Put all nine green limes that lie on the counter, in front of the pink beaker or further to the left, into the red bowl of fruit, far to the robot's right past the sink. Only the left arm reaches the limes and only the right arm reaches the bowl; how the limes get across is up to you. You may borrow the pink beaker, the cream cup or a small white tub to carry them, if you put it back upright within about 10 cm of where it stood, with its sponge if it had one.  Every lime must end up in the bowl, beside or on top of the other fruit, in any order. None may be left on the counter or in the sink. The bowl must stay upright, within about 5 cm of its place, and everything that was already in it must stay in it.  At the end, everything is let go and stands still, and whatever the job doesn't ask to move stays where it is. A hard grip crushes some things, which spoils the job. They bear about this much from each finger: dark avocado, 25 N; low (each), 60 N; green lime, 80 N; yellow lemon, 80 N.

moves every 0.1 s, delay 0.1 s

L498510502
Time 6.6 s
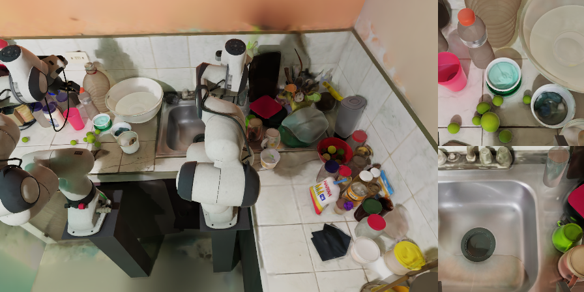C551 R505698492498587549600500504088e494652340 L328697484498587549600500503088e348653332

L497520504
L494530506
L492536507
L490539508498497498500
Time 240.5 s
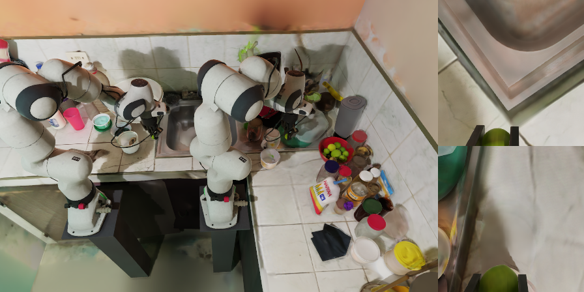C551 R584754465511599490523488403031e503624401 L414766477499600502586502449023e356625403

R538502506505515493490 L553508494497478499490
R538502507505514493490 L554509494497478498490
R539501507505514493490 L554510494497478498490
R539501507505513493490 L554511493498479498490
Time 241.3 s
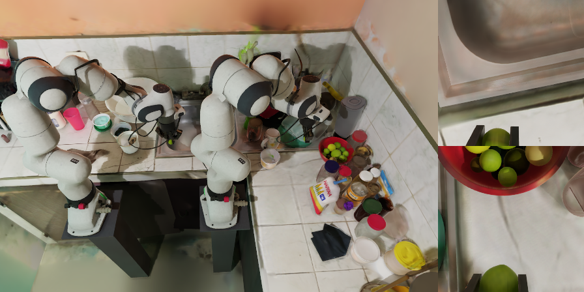C551 R608754462521598493497493400031e511626409 L436769471499600502599502486023e362629416

R539502511506510495490 L553519494497484498490
R539502512506509496490 L552520495498485499490
R538502513505507497490 L551522495498488499490
R538502515505505498490 L550522494498491499490
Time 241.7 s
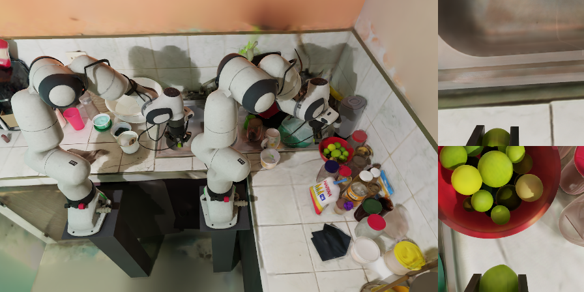C551 R620755460525597493490496401031e516627414 L447773469499600501600501499023e367633423

R527501516505503499490 L540518496498493499490
R525501516504501500490 L537517497498495500490
R523501516504500500490 L534516498499496500490
R522500516504500500490 L534515498499497500490
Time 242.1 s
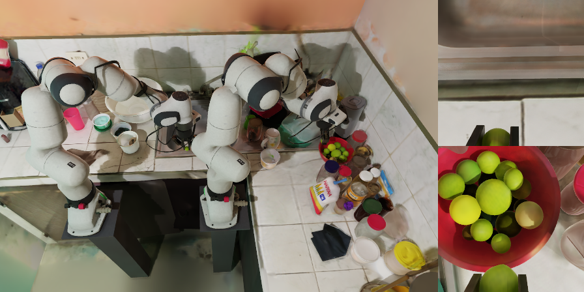C551 R628755460526596493487496401031e520629418 L454777467500600500600500502023e372636427

R516500516504500500490 L529513498499497500490e516517519
R509500516504500500490 L527513498499497500490
R503500517504500501490 L525512498499497500490
R500499517504500501490 L525511497499497499490
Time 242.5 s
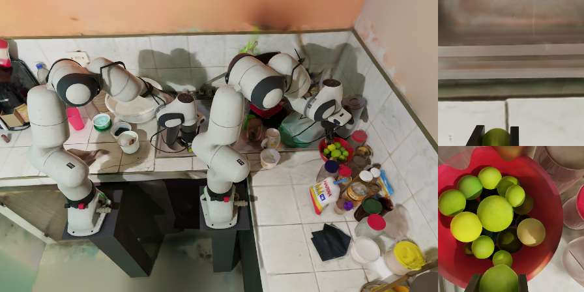C551 R632756459526596493487496401031e523631420 L459779467499600501600501502023e374639430

R499498516504500501490 L525511496499497499490
R499498516504500501490 L525511495499497499490
R498499515504500500490 L525511495499497500490
R498500512 L524511495499497500490
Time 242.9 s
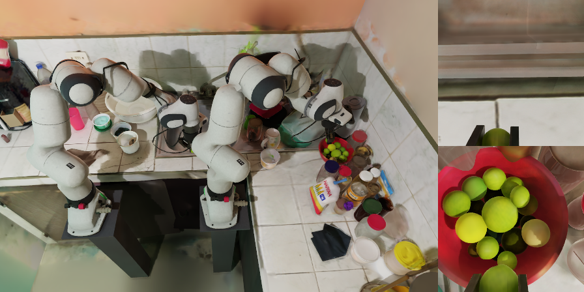C551 R632755462526597495487498401031e523631420 L462780466500600501600500502023e376640431

R498501508 L521510497499497500490
R499501503 L518509498499497500490
L515508499499496500490
L514508499499496500490
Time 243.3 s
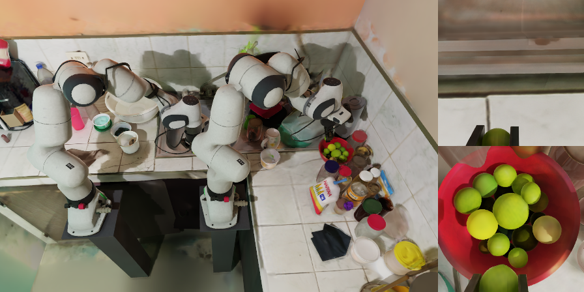C551 R632755464526597496488500401031e523631421 L463780465500600500600500502023e377641432

L514507499499497500490
L514507499499497500490
L512507499
L509506500
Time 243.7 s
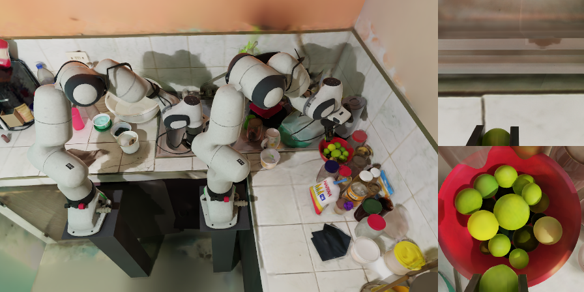C551 R632755464526597497488500401031e523631421 L466781465500600500600500504023e378642433

L504504500
hold
L499498501
L498497501
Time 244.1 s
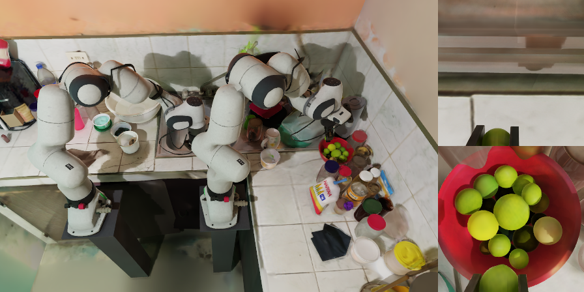C551 R632755464526597497487500401031e523631421 L467783465500600499600501505023e380644435

L498497500
L498497500
L498497499
L498497499
L498497499
L498497499
L498497499
L498498499
L498499498
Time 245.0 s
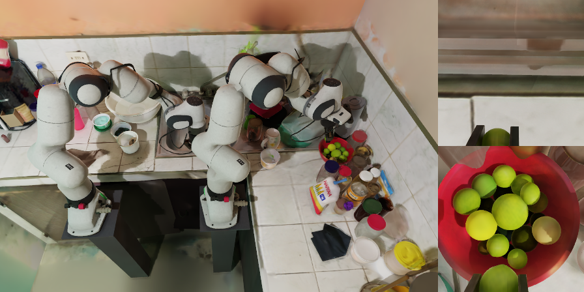C551 R632756463526597497487500401031e523631421 L467782466500600499600500505023e380644434

L498500498
L498501498
L498501498
hold
